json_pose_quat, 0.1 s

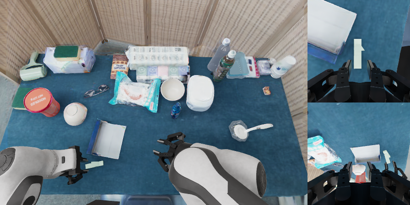R 325 -13 205, 24 62 -74, -94 33 -3, 30. L 246 291 62, 2 -28 -96, -96 -27 6, 32. Camera 241 13 849, 36 1 -93, 7 -100 1
{"right": {"position": [0.325, -0.013, 0.205], "rotation": [0.300, -0.543, 0.759, 0.195], "gripper": 0.030}, "left": {"position": [0.246, 0.291, 0.062], "rotation": [0.108, 0.791, -0.595, 0.094], "gripper": 0.032}}

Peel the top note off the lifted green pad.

{"left": {"position": [0.247, 0.291, 0.047], "rotation": [0.095, 0.789, -0.598, 0.105]}}
